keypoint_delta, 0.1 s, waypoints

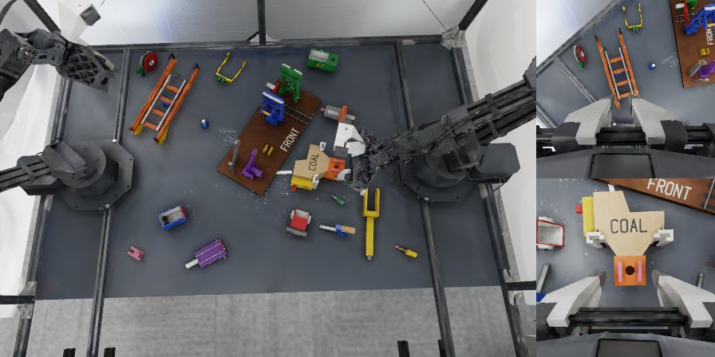R 181 894 317, -49 87 11, 23 1 97, 62. L -355 669 462, 33 86 39, 77 0 -64, 19. Camera 968, -1 95 30, 100 1 0

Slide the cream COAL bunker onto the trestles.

R493512502499501497501500506 L500500499496501504502500498
